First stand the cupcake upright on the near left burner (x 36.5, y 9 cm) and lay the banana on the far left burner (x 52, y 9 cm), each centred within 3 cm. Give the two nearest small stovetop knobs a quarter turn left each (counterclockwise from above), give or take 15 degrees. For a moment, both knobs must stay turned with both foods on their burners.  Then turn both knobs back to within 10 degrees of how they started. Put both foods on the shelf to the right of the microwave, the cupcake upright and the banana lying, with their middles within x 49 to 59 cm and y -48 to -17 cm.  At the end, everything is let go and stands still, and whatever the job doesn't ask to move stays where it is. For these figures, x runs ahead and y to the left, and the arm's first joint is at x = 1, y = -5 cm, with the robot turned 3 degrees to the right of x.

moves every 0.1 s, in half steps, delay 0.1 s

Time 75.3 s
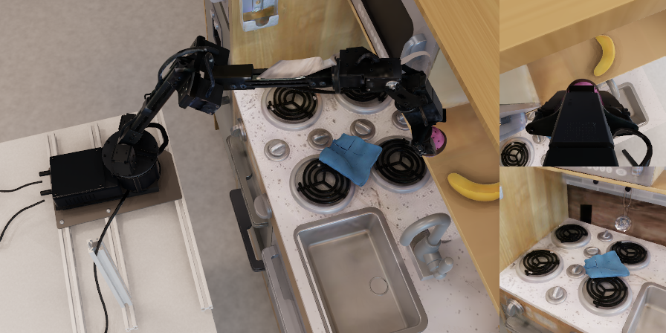C560 R570708381549587494512500599043

R546516523500494497490
R540520524500494497490
R526516515
R515518510499498502490
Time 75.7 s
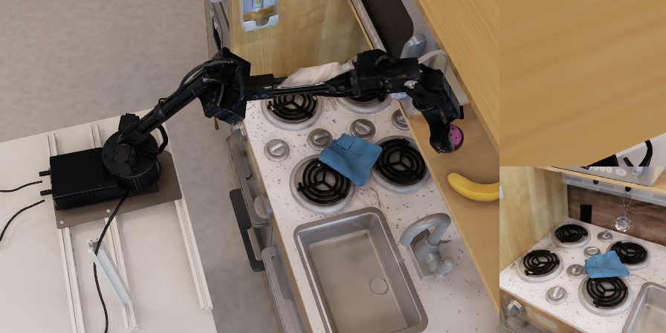C560 R577711384551586495509500600043

R511520509
R511518506499498502490
R509518507499498504490
R509518507
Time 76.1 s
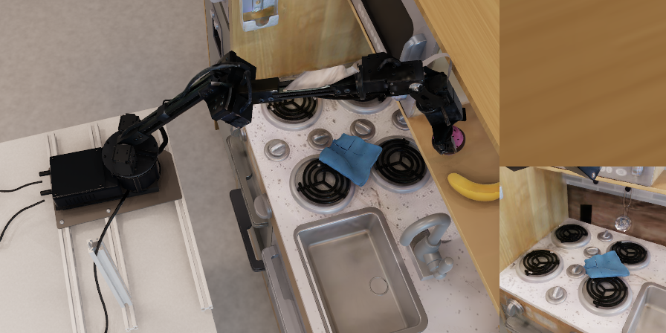C560 R578713385550586496509500600043

R508518506
R506516505
R503510505
R502506504500500500514
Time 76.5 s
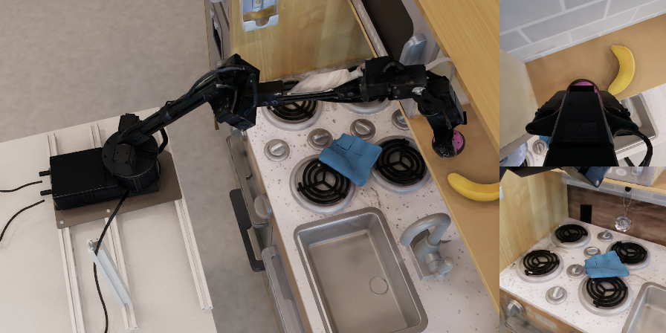C560 R579716386548587496508500600043

R505502504498500499507
R505504504498500499505
R503502502
R503500502
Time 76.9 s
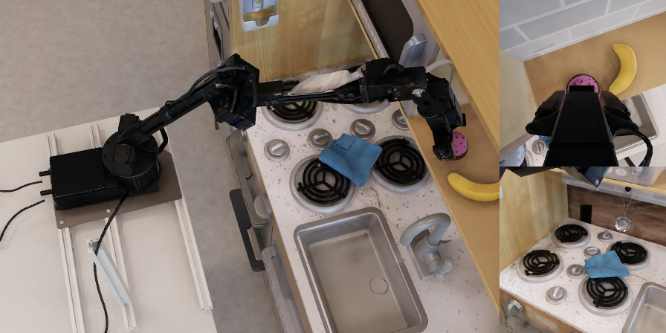C560 R579717386548588496508500600048

R505502504
R505502504
R503502502
R503500502
R503502502
R503504502
R503502502
R505504504
R505502504
R505502504
R503500502
R502500504
R503500502
R505504504
R505502504
R505502504
R496472502499500494500
R486446502499500492500
R467422494499502492500
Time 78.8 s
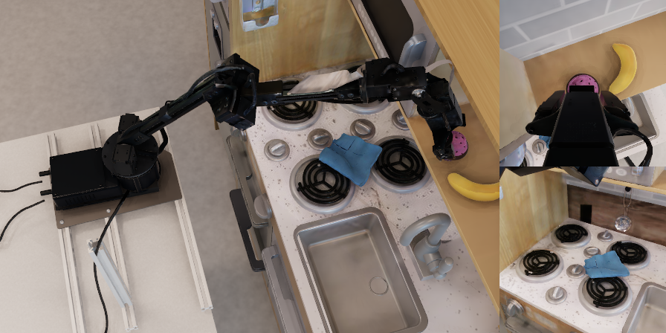C560 R579716386548587496508500600048

R450408486499504492500
R452424483498506493500
R460440484498506493500
R477468484
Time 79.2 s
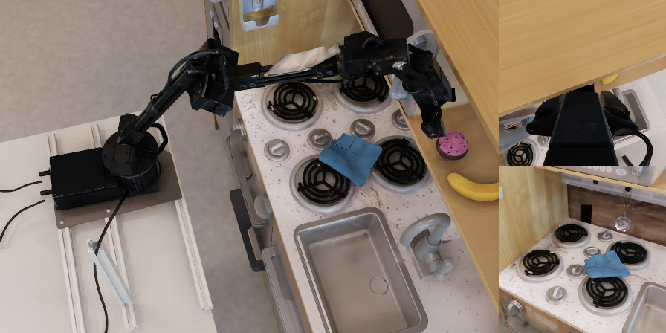C560 R571701386553585496508500600048

R490488487
R499500492
R501504493
R501502493
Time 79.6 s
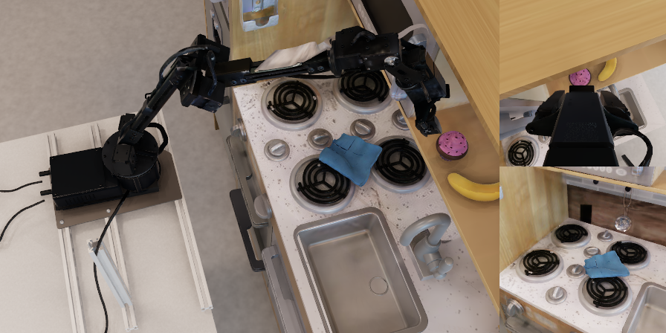C560 R569698385553584495509500600048

R501502493
R501502493
R501502493
R501502493
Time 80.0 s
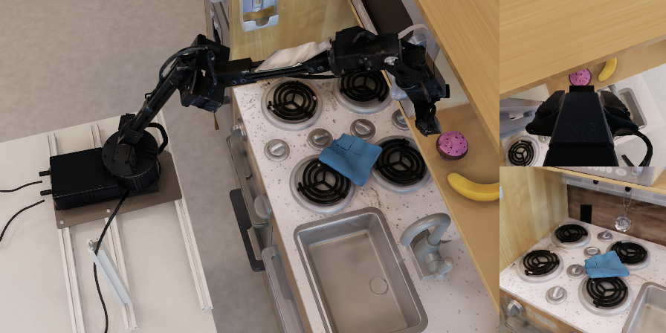C560 R569698385553584495509500600048

R501500493
R501500493
R501500493
R501500493
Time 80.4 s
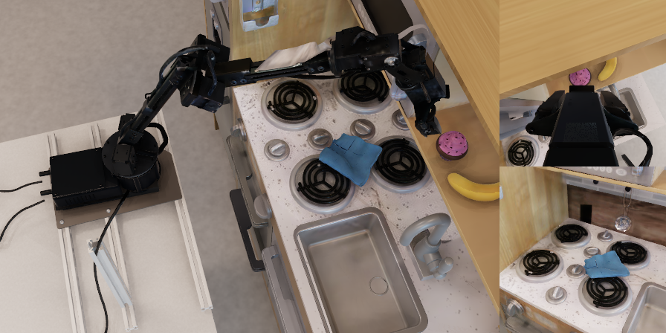C560 R569698385553585495509500600048

R501500493
R501500493
R501500493
R501500493
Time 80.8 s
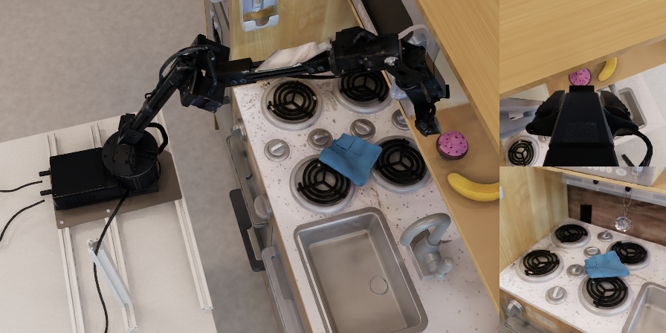C560 R569698385553585495509500600048

R501500493
R501500493
R501500493
R501500493
R501500493
R502500494
done
